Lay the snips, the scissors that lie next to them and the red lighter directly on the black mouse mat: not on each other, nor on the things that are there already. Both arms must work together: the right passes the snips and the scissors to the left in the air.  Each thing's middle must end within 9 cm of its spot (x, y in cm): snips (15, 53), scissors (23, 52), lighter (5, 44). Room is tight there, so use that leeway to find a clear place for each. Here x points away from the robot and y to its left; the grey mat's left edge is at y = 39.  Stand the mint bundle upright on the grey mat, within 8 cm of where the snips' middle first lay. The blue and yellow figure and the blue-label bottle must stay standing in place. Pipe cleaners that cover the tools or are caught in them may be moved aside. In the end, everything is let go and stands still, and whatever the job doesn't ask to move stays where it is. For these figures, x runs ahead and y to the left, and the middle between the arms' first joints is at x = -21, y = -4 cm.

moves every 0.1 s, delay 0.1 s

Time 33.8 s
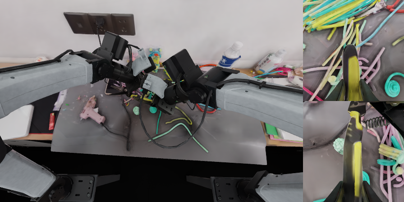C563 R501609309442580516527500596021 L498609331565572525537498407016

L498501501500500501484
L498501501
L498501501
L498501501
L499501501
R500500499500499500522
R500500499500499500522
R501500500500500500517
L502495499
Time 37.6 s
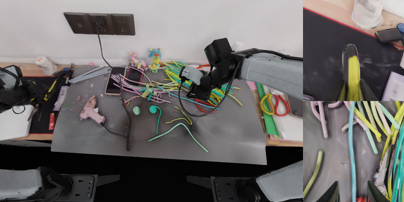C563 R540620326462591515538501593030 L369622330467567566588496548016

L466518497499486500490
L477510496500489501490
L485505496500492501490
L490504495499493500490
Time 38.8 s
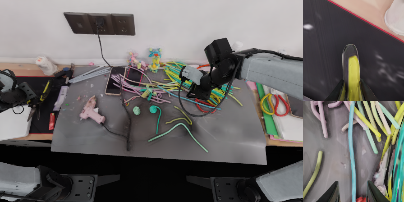C563 R540620326462591515538501593030 L360626329460568561581497558016

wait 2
R501508500 L500510499
R501517499499498500500 L500519499
R503526496498497500500 L502528496
R502530495498496500500 L506533492497501498490
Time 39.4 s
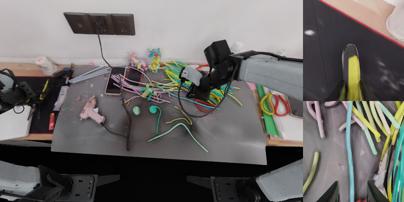C563 R540624327462591515537500593030 L358628331458565563581497558016

R500525496499497501500 L507530492497501498490
R498520497 L506526492497501498490
R496515497 L506518493497501498490
R496513497 L506513493497501498490
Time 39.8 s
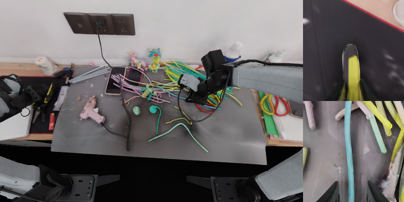C563 R541632327463592515536500593030 L359634330458566562581497558016

R496508497 L506509494498501498490
R496504497 L506509494
R496501497 L506508494
R496501497 L505507496
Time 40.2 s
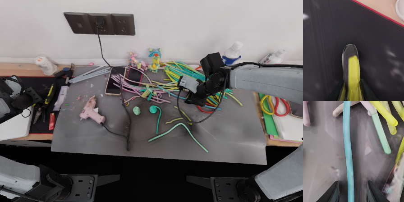C563 R541634326463592514536500593030 L359635329458567562581497559016

R496501497 L504504498
R496501497 L503502499
R496501497 L502502500
R497501497
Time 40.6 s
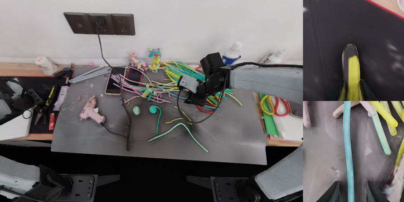C563 R540634326462591514536500593030 L360636329459568561581497559016

R499501498
R499501498
hold
hold
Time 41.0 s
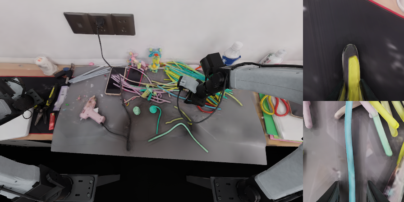C563 R540634326461591514536501593030 L360637329459568561581496558016

R500501499500500500470 L500500500500500500514
R500501499500500500470 L500499500500500500514
R501501498499500499490 L500499500500500500512
hold
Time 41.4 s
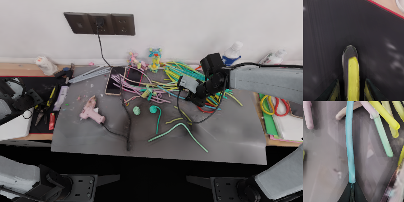C563 R540634326460591514535501594002 L360637329459568561581496558029

hold
hold
L500493500
L500486500
R501494501 L499474501
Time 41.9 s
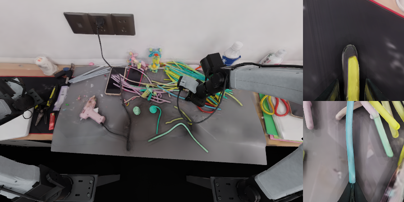C563 R540634326460591514535501594002 L361637328460569560581496558029

R501488501 L497459503
R498487499501503499499 L499441503500506502500
R496486499503506500499 L502428501498511501500
R493486497503509500499 L507424498495520500500
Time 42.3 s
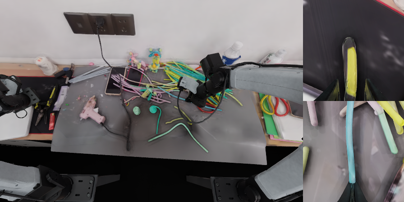C563 R540634324462592511536504593002 L363628324467577555583495556029

R492487494503512500499 L512425496492528500500
R491487495504514500499 L515436496491530501505
R490487494504515501499 L515443497493530502505
R490487494504515501499 L511454500496525504500
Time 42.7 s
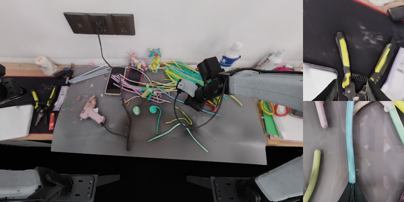C563 R538634320465592515546503589002 L369610320488587547593494535034

R491487495503515501499 L506463501498520505500
R491489496503515501499 L502475503501513505500
R492490497504515502499 L500484503502508504500
R494495499504511502499 L500490502502505503500
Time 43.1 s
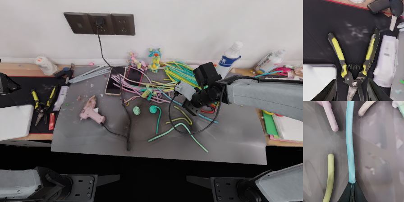C563 R536634317467592520556502583002 L371604319493588546598497521034

R496500501503507502499 L499490502502503502500
R497500502502504501499 L499490502502503502500
R497500501501503500499 L499490502502502502500
R498500500501502500517 L499491502
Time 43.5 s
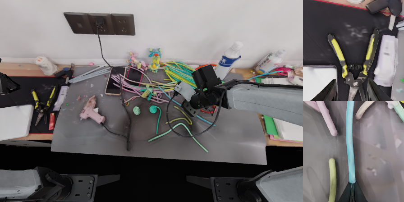C563 R535634317467592523560501580002 L370603320493588547598498519034

R497500500501502500517 L500494501
R497500499501501500512 L500495500
R496500498 L500496500
R496500498 L500496500
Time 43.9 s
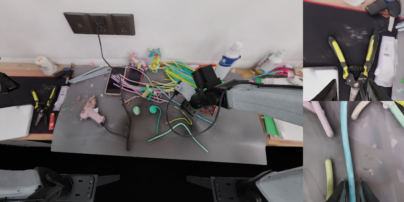C563 R536634318468592525562500579018 L370602320493588547598498518034

R496500498 L500497500
R496491498
R496482498
R499473499502502502500
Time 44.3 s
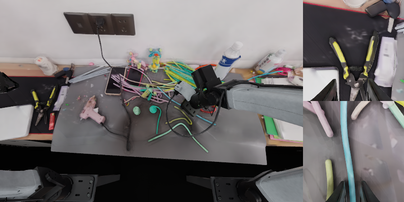C563 R536634316469592523561501579018 L370601320492587548598499518034

R502464503505506504500
R509462508509513507500
R517465508512518509500
R528473504513524509500
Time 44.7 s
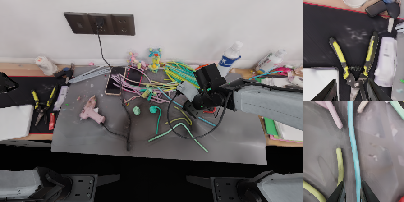C563 R538628314468591527567501575018 L370601320492587548598499518034

R535478502513529509500
R534479503512529508505
R532480504512528507505
R525481506510523506500
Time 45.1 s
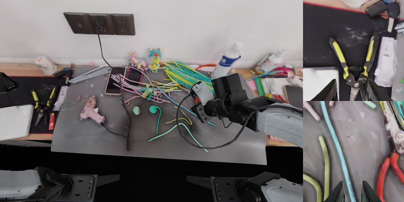C563 R547625312470585544583501556022 L370601320492587548598499518034

R521483507509518504500
R514484509507512503500
R509486509506508502500
R506486510506506502500
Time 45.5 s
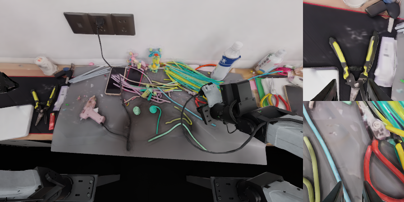C563 R551624311474583549589501546022 L370601320492587548598499518034

R505486509506505502500
R504486509506504502500
R504485509506504502500
R503488508505503501500
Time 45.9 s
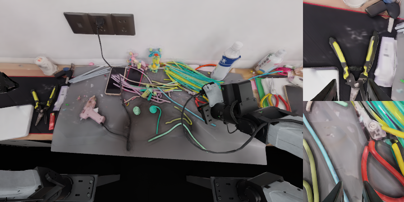C563 R552622312474581552590501543022 L370601320492587548598499518034

R502493505503502501500
R501496504
R500497503
R500497502
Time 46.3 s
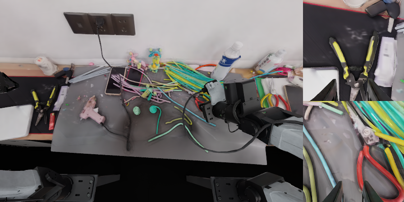C563 R553621313475580554591501541022 L370601320492587548598499518034

R499498501
R499498501
R499498501
R499498501
R499498501
R499498501
R499498501
R499499501
R499499501
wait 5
R499506505
R500514509
R501526509
R503535506496500498500
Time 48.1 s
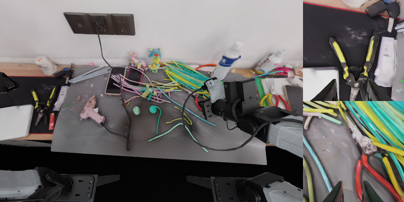C563 R552621318474577559591500540022 L370601320492587548598499518034

R504537500495500498500
R504537494494500497500
R505535489493499497500
R504533488493499497500
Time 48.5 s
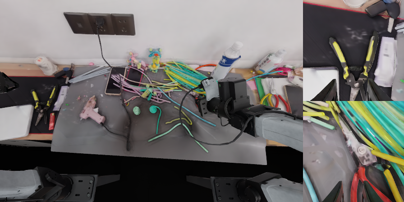C563 R551628322474576559592500540022 L370601320492587548598499518034

R505527488494499497500
R505523487494499497500
R505519487495499498500
R505518487495499498500
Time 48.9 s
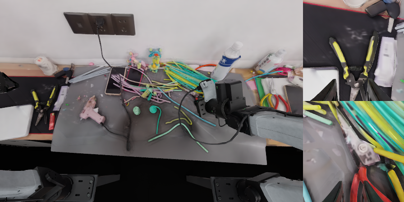C563 R551630322474577559592500540022 L370601320492587548598499518034

R505518486494499497500
R505518486494499497500
R504514489495499498500
R503509492497500499500
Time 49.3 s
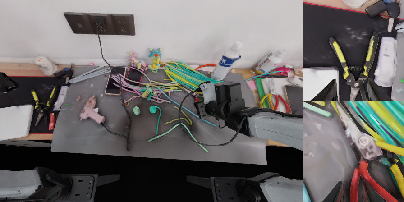C563 R552633320475579556591500540022 L370601320492587548598499518034

R502505496
R501503497
R501503497
R501503497499500500477 L510499501500505500500
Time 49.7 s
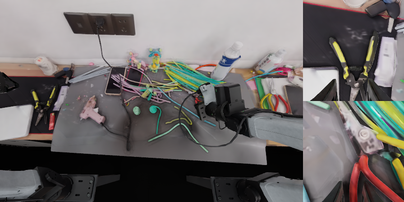C563 R552634319475579556591500540022 L370601320492587548598499518034

R501503497499500500478 L520499501500509500500
R502503498499500499494 L539497502500518500500
R502503498499500499494 L556498503500526499500
R502500498499501500494 L573501503499534499500
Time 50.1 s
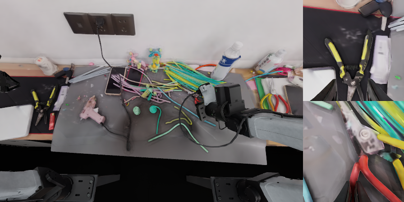C563 R552634319474579556591501541007 L378598320497587549600499507034

R501498498500501501494 L581503503499539499500
R500497497500503502494 L586502503499541499500
R499496497500504503494 L586502502500542499500
R497495497501505504494 L585502501500542499500
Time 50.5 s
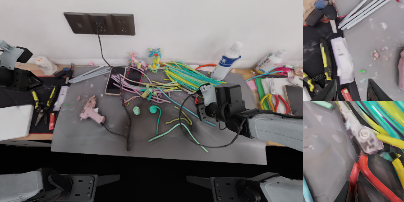C563 R552634319474579556591501540007 L404596322517588545594499467034

R495494498501506504494 L585502500500542500500
R495493498501508504494 L584500501500542500500
R493492499501508504494 L583497503501541500500
R492490500501507503494 L581497506501541499500
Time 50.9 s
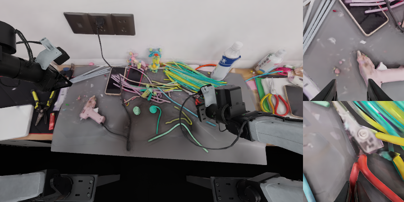C563 R552634317476579557593502536007 L432594323533588533571500430034

R492487500501506503494 L581502504499541499500
R492485501501506502494 L582504504499540499500
R491482503502505501494 L583504504499540499500
R490479506502504501494 L583507503499536499500
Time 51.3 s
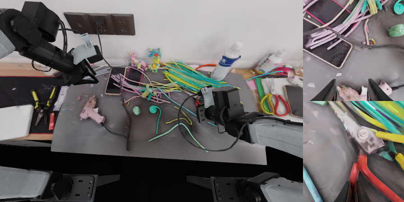C563 R552633315481580556595502531007 L458593325543589515535499406034

R490475509503503501494 L583511503499533499500
R489464512505502502494 L573514501499526499500
R489454513506501503494 L564517501499520499500
R489448516508501504494 L547516500498514500500
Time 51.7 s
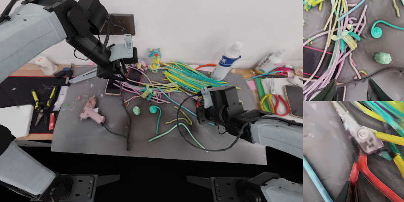C563 R553631312485585551596500528007 L482594327546589504506501400034

R486443521511500505494 L536515499497510500500
R486451521511500505494 L521513499497507500500
R487461519510500505494 L512512499497504500500
R488469517509500504494 L507512498497503500500
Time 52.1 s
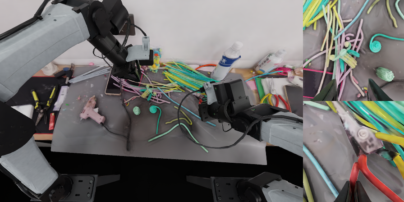C563 R553624313484584552596500528007 L490595327546589501500501400034

R488471516509500504494 L507512498497503500500
R488471517509500504494 L507512498497503500500
R488471517509500504494 L507512498497503500500
R491475514508500504494 L506510497497503500500
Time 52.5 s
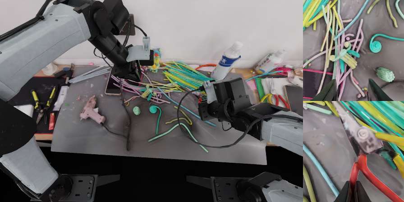C563 R551621315483582555596501529007 L490596327546589499499500400034

R495485508505501502494 L504506498
R497493504 L502502499
R498497503
R499498502
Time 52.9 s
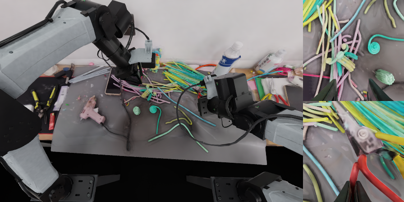C563 R550618317482579558596501528007 L491598327547588497497499400034

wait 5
R494497498500495500494
R488494497500490500494
R477488493500481500494
R467485489499474500494
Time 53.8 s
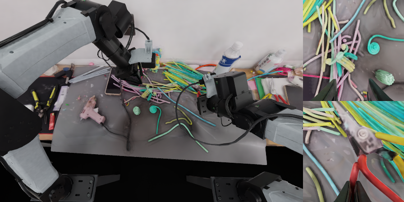C563 R547615317480579558595500533007 L491598327547588497497498400034

R456483485499465500494
R450482484499460500494
R447488482499457500494
R446495481499455500494
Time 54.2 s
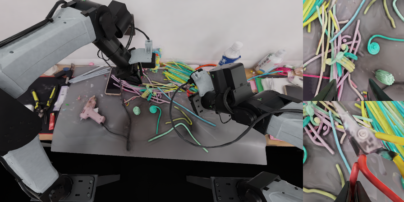C563 R534608315462578549578500562007 L491598327547588497497498400034

R447503478498454499494
R448504477498454500494
R448504476498454500494
R448504476498454501494
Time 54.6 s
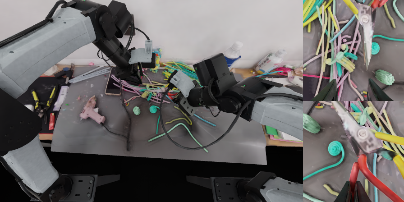C563 R518608310447580528546499589007 L491598327547588497497498400034

R453504478499458502494
R459504480499462503494
R470504482499470503494
R477503484498476503494
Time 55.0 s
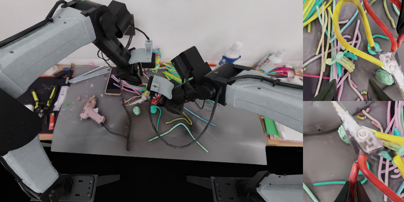C563 R504608306442581507511499599007 L491598327547588497497498400034

R487504487497484502494
R492504489497490502494
R496505490497493502494
R497506491496495502494
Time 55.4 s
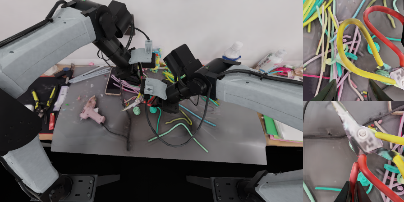C563 R502607305441581503501497600007 L491598327547588497497498400034

R498506491495495502494
R498506491495496502494
R499506492496497501494
R500504495497498500494
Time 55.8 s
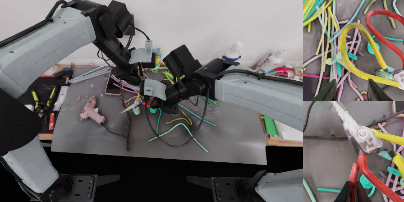C563 R501608304439580500498499600007 L491598327547588497497498400034

R501504496
R501504498
hold
hold
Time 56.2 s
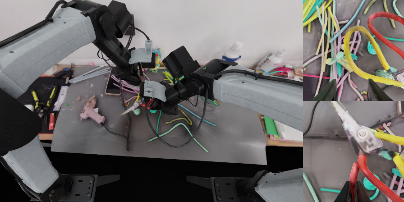C563 R501608303439580497497501600007 L491598327547588497497498400034

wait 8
L507506502503498501500
L514512503505496503500
L518519502506495504500
L517523498504493506500
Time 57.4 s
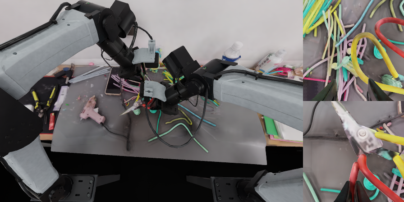C563 R501608303439580497497501600007 L496600329547588503497505400034

L512521498502494506500
L509518498501494505500
L507518499500496504500
L506521498498496503500
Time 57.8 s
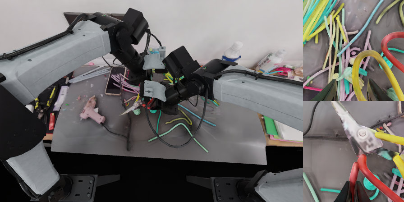C563 R501608303440580497497501600007 L502603329544589508500508400034

L503518498498497503500
L500513498498498503500
L498510498499498502500
L498508498
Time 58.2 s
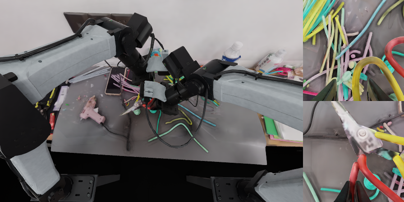C563 R501609303440580497497501600007 L503606329544590507501507400034

L498507498
L498507498
L498505498
L499503499
